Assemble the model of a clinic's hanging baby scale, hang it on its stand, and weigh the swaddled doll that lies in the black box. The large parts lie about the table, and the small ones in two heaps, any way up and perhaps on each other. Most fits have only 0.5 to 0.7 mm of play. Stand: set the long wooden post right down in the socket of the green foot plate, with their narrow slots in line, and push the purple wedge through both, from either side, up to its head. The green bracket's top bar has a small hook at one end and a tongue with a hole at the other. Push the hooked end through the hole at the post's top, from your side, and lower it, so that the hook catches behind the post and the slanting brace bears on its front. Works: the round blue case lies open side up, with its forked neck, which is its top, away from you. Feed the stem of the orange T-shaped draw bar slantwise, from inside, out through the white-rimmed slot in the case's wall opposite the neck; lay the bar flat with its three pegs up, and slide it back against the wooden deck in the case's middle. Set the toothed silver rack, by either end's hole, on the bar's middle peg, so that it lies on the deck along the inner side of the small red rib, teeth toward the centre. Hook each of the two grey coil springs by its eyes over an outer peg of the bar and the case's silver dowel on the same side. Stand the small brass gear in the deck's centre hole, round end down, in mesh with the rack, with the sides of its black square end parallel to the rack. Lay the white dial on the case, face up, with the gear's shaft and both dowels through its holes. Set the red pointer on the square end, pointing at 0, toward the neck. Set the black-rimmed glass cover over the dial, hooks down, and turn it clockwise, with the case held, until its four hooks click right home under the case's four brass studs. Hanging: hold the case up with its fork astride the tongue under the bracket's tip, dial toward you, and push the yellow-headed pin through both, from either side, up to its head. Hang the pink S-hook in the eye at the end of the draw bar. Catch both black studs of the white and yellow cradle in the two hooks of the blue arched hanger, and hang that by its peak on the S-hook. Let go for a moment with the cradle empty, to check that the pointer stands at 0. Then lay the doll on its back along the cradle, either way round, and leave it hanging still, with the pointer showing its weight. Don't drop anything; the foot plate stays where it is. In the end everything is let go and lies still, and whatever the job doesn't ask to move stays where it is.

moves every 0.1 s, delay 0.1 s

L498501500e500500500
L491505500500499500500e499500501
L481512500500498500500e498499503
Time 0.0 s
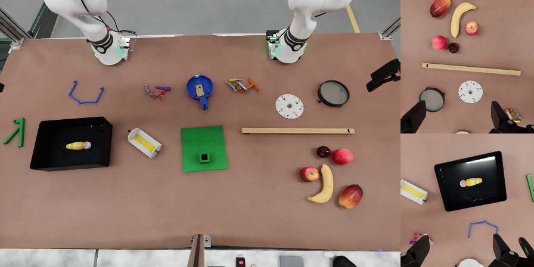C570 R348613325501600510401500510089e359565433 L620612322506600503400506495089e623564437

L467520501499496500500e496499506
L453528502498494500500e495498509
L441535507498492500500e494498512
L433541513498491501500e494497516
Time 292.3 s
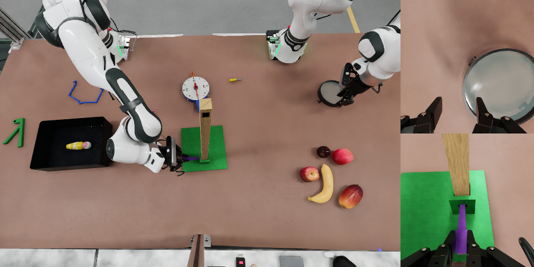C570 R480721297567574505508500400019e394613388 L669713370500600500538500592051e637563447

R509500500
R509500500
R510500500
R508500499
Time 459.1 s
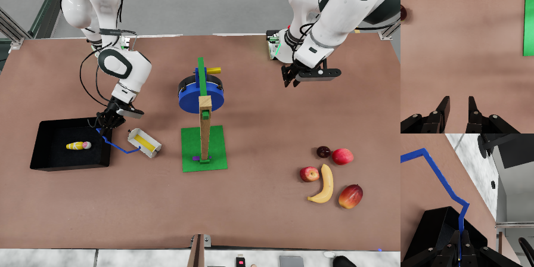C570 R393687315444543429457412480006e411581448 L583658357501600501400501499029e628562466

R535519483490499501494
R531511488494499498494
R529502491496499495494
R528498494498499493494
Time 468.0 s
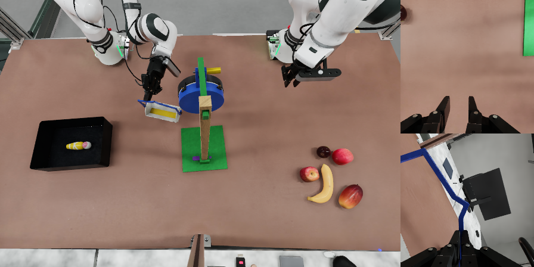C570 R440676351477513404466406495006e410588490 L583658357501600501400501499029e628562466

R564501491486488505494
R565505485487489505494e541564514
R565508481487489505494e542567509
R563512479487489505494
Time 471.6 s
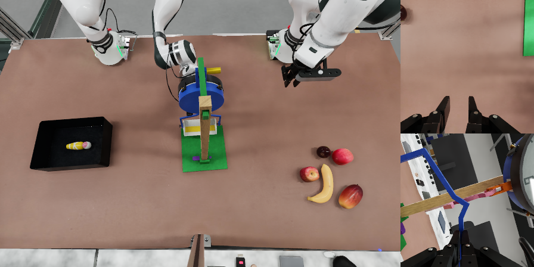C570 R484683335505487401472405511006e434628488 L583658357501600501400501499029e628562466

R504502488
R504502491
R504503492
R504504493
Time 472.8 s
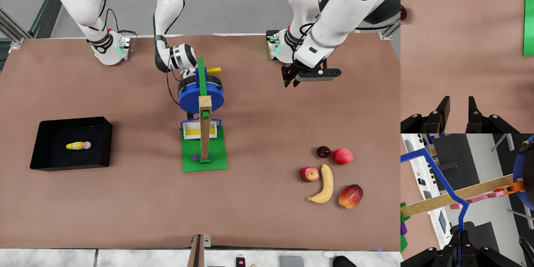C570 R485686332506488401473404510006e436631485 L583658357501600501400501499029e628562466

R502511494504499500494
R502508495
R501507495
R501506495
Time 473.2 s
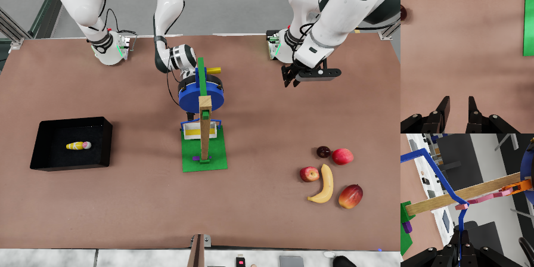C570 R485688332506490401473404508006e436631485 L583658357501600501400501499029e628562466

R501506495
R501506495
R501506495
R501505496
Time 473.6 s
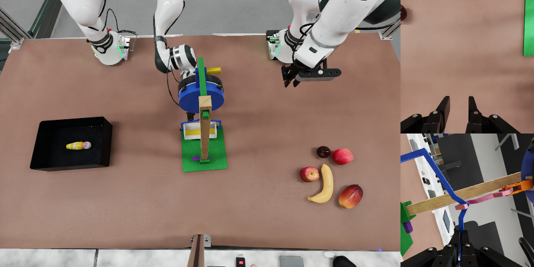C570 R485688332506491401473404507006e436631485 L583658357501600501400501499029e628562466

R501504497
R502503499
R502503501
R501502502
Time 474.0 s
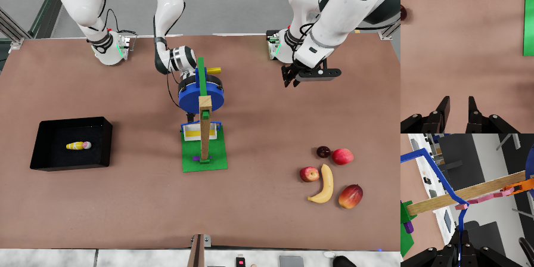C570 R485689330507492401473404506006e437631483 L583658357501600501400501499029e628562466

R500500502
R499499502
R499498501
R498499501
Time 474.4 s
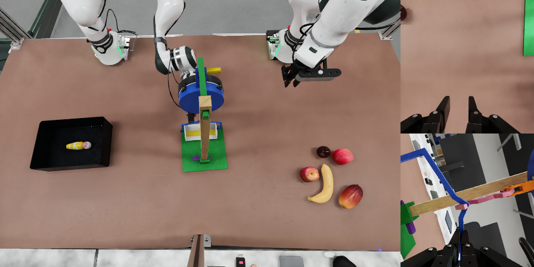C570 R486689330507492401473404506006e437631483 L583658357501600501400501499029e628562466

R498499501
R497499500
R497499500
R497499500
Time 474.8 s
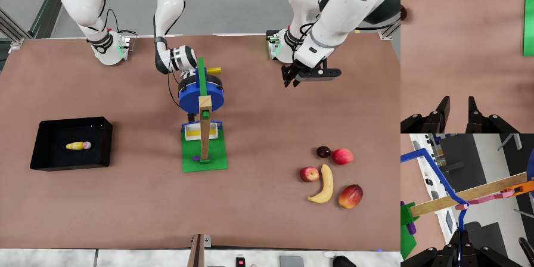C570 R486689331507492401473404505006e436630483 L583658357501600501400501499029e628562466

R497499501
R498499501
R498499501
hold
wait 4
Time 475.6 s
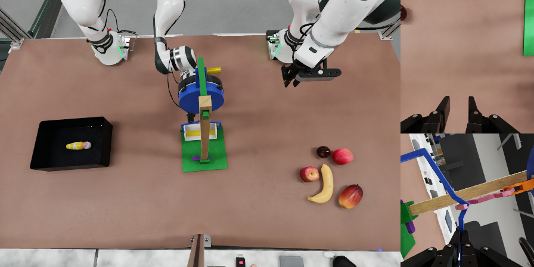C570 R485689330507492401473404506006e436630483 L583658357501600501400501499029e628562466

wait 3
R500499501500500501530
R500499501500500501530
R500497500500500500530
R501495500500500500517
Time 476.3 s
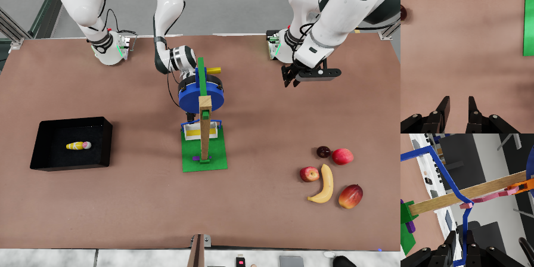C570 R485689331507492401473404506025e436630483 L583658357501600501400501499029e628562466

R501494499
R501492499
R500492499
R500493499
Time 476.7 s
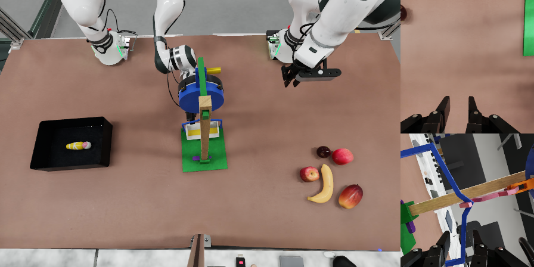C570 R485689331507493401473404505036e436629483 L583658357501600501400501499029e628562466

R500494503
R500495507
R500496517
R499497526
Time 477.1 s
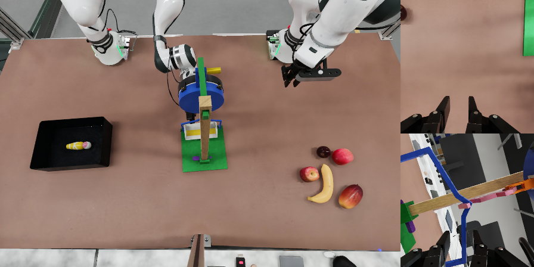C570 R485688332507493401473404505036e436628484 L583658357501600501400501499029e628562466

R495498535501501501500
R492500540503501501500
R481501535511502502500
R472500528518503502500
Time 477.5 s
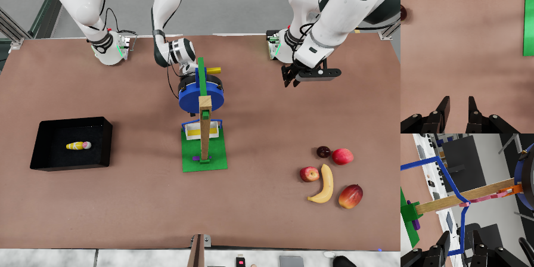C570 R485688342510493401475403504036e432624490 L583658357501600501400501499029e628562466

R457499511529503504500e475433495
R447497498538503506500e472417474
R435498486545501507500
R427500481548501507500
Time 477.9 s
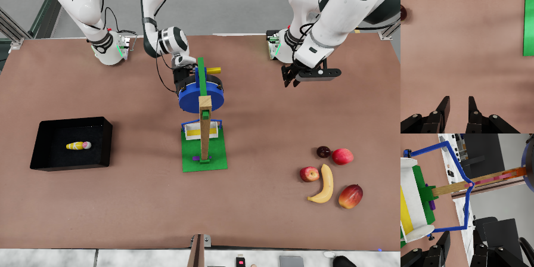C570 R475689346508518402481404480036e425610491 L583658357501600501400501499029e628562466

R427503480547500506500
R446503484537499503500
R457502486531499500500
R469500490526499498500
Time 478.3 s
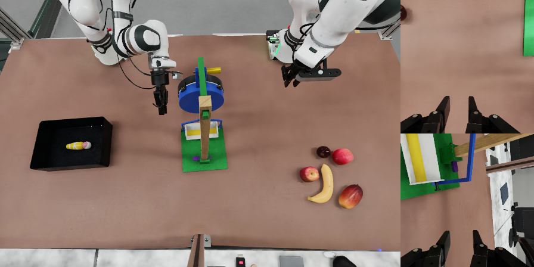C570 R452690341503557418491418443036e414585471 L583658357501600501400501499029e628562466

R466499487526499499500
R466497487524499499500
R462497483526500498500
R463496484526500497500
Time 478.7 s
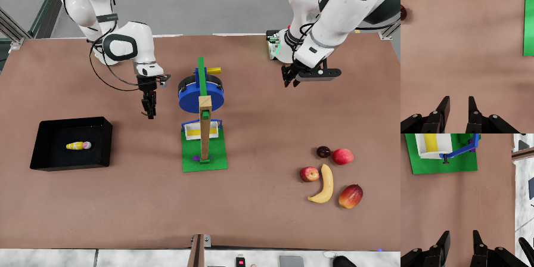C570 R440692338501575434496434425036e392569450 L583658357501600501400501499029e628562466

R459493480526500497500
R460493480523499497500
R445494475529499499500
R430497470534498501500e417517450
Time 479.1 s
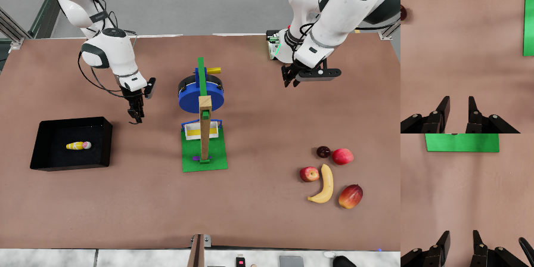C570 R426694336502591458498458409036e369566435 L583658357501600501400501499029e628562466

R416498464540497502500e405531435
R409498459545497500500e398546420
R407502458550498495500e404563410
R410508458545499490500
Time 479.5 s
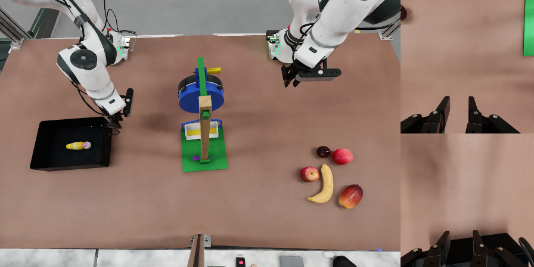C570 R400696331489599491505492400036e352570424 L583658357501600501400501499029e628562466

R417511457538501489500
R421510456526502491500
R419504453517503494500
R418503451507503496500
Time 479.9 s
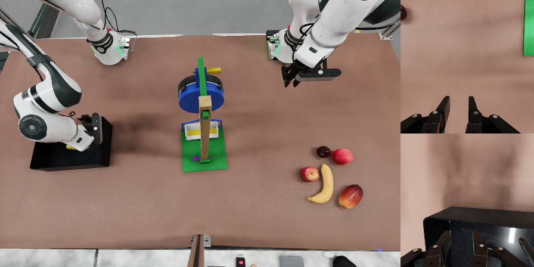C570 R373705325495594533508533406036e332589402 L583658357501600501400501499029e628562466

R416504451501503498500
R427505457497503499500e490520489
R437505463496503500500e493516492
R455500469495502500500
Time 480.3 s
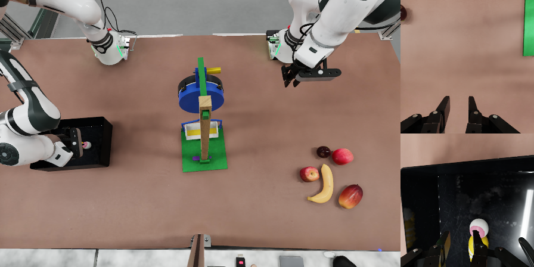C570 R351713318497592540509540409036e327600396 L583658357501600501400501499029e628562466

R470495472494502501500
R480488473494502500500
R484483474494502501500
R484480474494503500500
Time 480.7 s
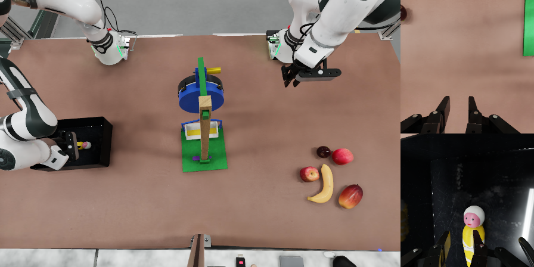C570 R346718317497591541509541409036e326603394 L583658357501600501400501499029e628562466

R483480475494503501500
R483480476494503500500
R483480477494503500500
R485482480495503500500
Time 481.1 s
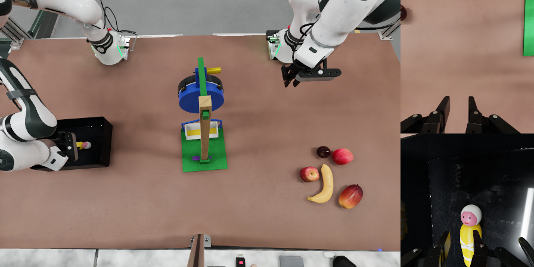C570 R345717315497592540508540409036e326603394 L583658357501600501400501499029e628562466

R489487487496502500500
R494492496
R498496502
R501498504
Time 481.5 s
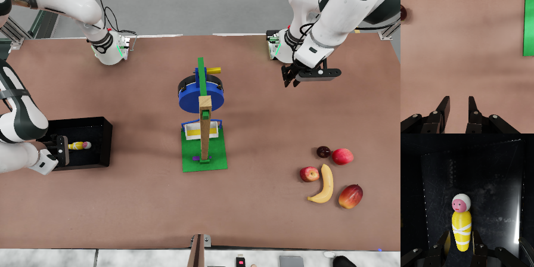C570 R341713310498593536506536407036e326603394 L583658357501600501400501499029e628562466

R502499505
R503499505
R503500505
R503500504
R502500503
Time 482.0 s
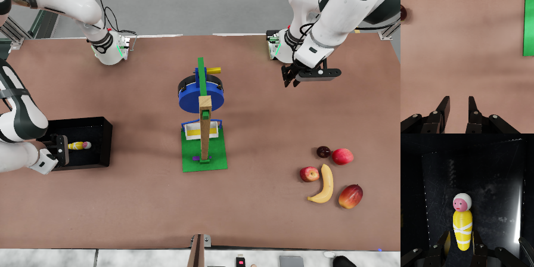C570 R341713310497593536507536407036e326603394 L583658357501600501400501499029e628562466

R501500502
R501500500
hold
R502500499
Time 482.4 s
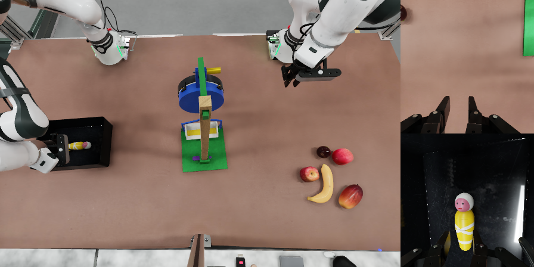C570 R341713311497593536507536407036e326602395 L583658357501600501400501499029e628562466

R503500499
R503500500
R502500500
hold
hold
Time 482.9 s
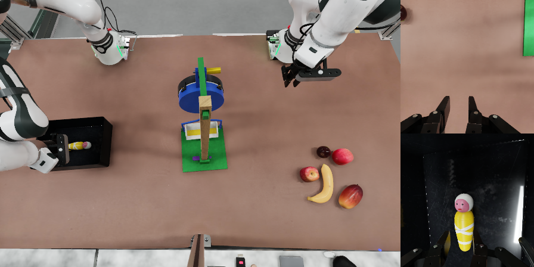C570 R342713311497593536507536407036e326602395 L583658357501600501400501499029e628562466

hold
hold
R500505501500500500522
R501510503500500500522
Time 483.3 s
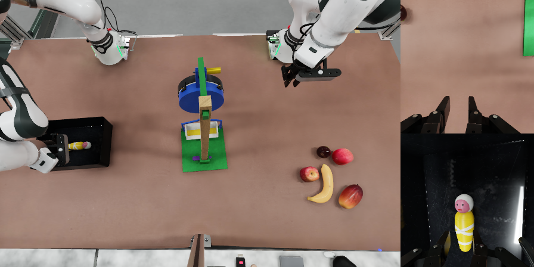C570 R342713311498593536507536407036e326602395 L583658357501600501400501499029e628562466

R501521507500500500521
R501531510500500500507
R500536511
R499539511
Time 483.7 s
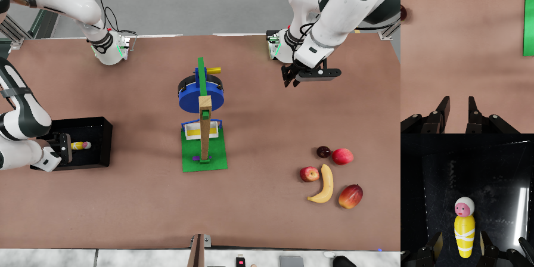C570 R343717313499593536508536407058e325602395 L583658357501600501400501499029e628562466

R498533508
R496528505
R495519502500500504500
R494514499499500504500
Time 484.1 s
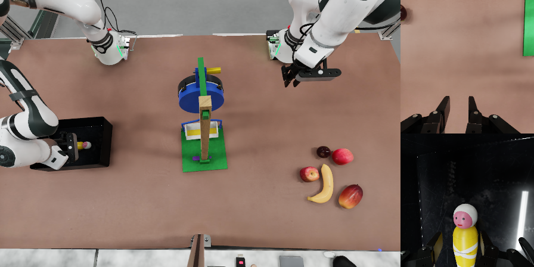C570 R344725317501593537508536407058e323604395 L583658357501600501400501499029e628562466

R493510497499499505500
R493509496499499505500
R492508496499499505500
R492508496499499505500
R492508496499499505500
R492508496499499505500
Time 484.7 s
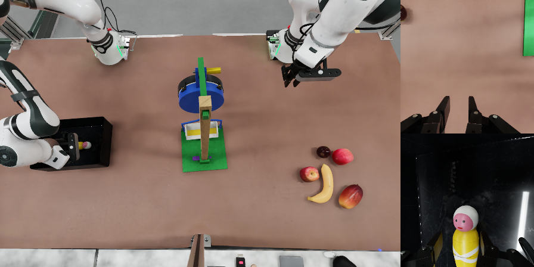C570 R344726317501593537508537407058e323605395 L583658357501600501400501499029e628562466

R495507496499500504500
R498506497
R500503497
R500501498
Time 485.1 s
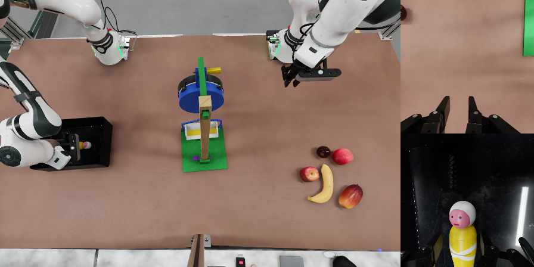C570 R342728317498593536507536407058e323606395 L583658357501600501400501499029e628562466

R500499498
R499498498
R499498498
R498498498
R499498498
R499499499
